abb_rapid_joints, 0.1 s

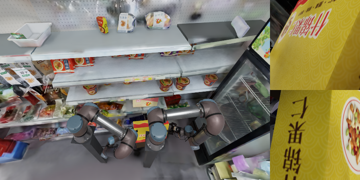R joints 10 -9 104 -120 -61 -160, 296 -474 -584, 35 86 -36, -91 41 9, 88. L joints -18 29 97 -284 -38 -54, 224 -122 -564, 57 -79 -22, 56 57 -60, 88. Camera -369 -174 851, 64 6 -77, 10 -100 0
T_ROB_R: MoveAbsJ [9.5,-9.5,104.4,-120.2,-61.1,-160.5], vmax, fine, tool0;
T_ROB_R: g_MoveTo 87.6;
T_ROB_L: MoveAbsJ [-17.6,28.5,96.6,-283.8,-38.4,-54.2], vmax, fine, tool0;
T_ROB_L: g_MoveTo 87.6;

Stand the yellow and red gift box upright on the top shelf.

T_ROB_R: MoveAbsJ [7.5,-9.1,104.1,-114.5,-59.8,-171.7], vmax, fine, tool0;
T_ROB_R: g_MoveTo 87.0;
T_ROB_L: MoveAbsJ [-20.5,27.2,97.5,-286.3,-35.1,-42.6], vmax, fine, tool0;
T_ROB_L: g_MoveTo 87.4;
